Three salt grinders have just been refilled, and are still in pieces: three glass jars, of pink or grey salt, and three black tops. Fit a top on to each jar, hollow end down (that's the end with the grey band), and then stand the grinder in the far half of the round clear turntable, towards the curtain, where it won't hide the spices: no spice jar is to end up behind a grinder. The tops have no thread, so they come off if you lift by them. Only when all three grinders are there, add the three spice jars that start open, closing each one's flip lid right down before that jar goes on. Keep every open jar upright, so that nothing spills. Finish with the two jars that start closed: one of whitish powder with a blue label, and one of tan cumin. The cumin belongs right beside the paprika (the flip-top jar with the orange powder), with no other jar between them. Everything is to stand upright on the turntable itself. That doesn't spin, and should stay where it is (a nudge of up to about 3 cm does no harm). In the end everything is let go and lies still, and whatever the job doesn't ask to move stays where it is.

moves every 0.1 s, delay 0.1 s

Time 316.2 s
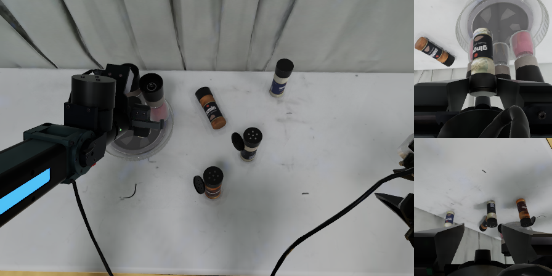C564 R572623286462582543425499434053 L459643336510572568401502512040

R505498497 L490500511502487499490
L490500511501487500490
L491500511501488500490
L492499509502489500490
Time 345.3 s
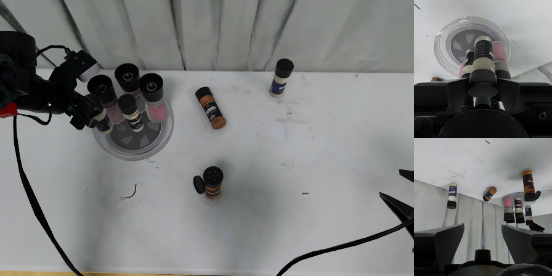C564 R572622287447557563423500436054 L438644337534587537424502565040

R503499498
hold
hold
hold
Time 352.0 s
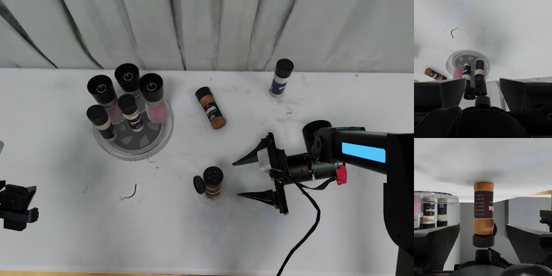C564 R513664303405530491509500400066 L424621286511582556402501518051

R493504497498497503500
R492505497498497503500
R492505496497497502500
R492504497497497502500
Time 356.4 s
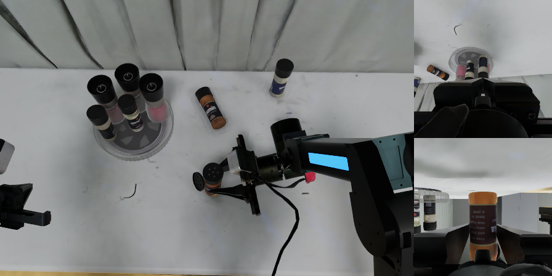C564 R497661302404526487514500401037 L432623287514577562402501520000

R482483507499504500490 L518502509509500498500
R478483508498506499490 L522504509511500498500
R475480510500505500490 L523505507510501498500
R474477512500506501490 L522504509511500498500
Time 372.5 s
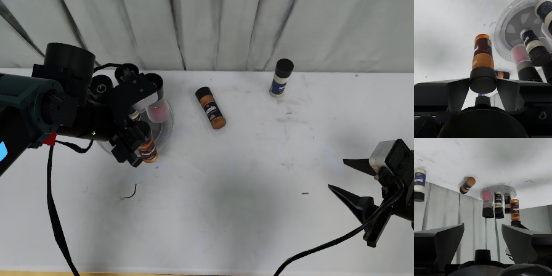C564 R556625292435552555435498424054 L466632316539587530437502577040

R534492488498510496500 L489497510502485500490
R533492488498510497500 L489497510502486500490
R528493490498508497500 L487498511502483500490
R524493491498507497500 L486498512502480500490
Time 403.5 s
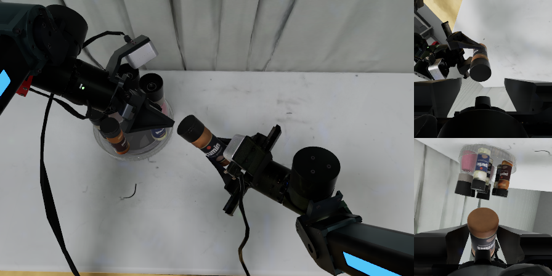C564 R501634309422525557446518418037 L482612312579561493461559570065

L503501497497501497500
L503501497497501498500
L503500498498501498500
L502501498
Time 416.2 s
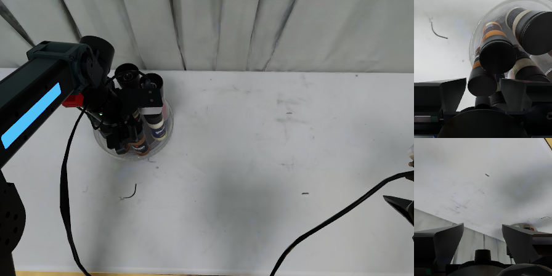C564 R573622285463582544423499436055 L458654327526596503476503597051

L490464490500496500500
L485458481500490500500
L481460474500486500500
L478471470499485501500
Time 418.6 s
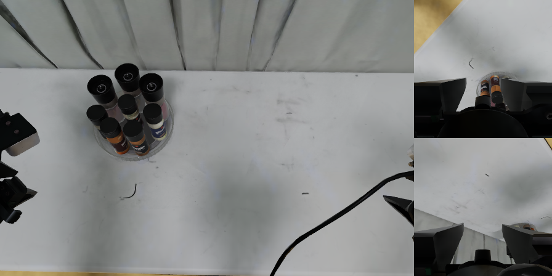C564 R573622285463582544423499436055 L425622286519596519424502566051

L496498494
L498498496
L499498497
L500499498
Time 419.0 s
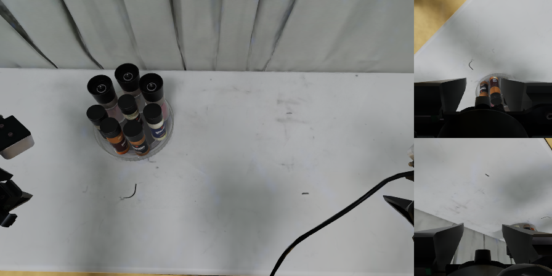C564 R573622285463582544423499436055 L424621285519596519424502564051

L500499498
L499499498
hold
hold
hold
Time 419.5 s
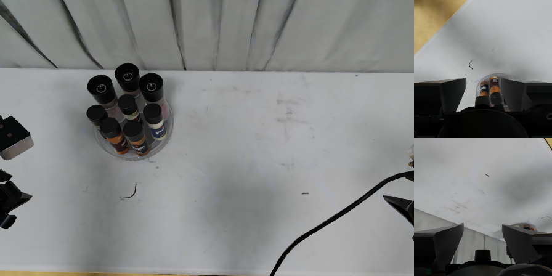C564 R573622285463582544423499436055 L424621285518596519424502564051

hold
hold
hold
hold
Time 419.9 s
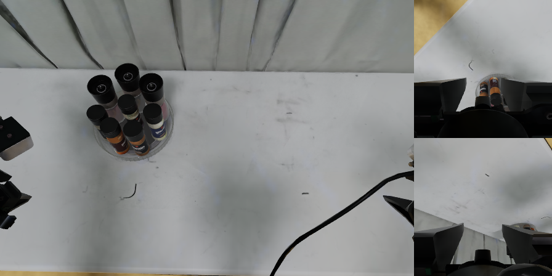C564 R573622285463582544423499436055 L424621285518596519423501564051

hold
hold
hold
hold
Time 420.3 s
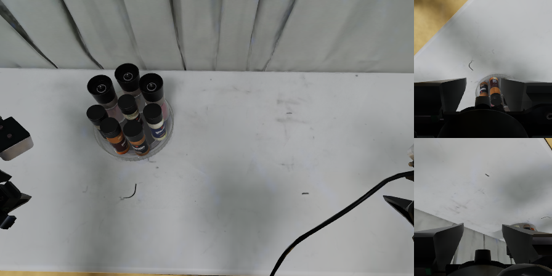C564 R573622285463582544423499436055 L424621285518596519424501564051

hold
hold
hold
hold
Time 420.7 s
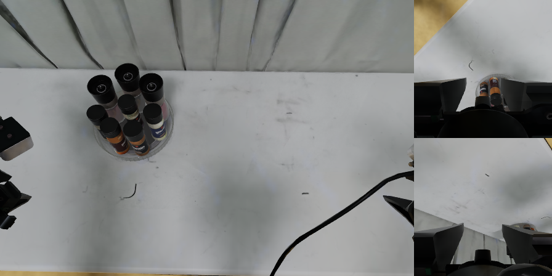C564 R573622285463582544423499436055 L424621285518596519424501564051

done
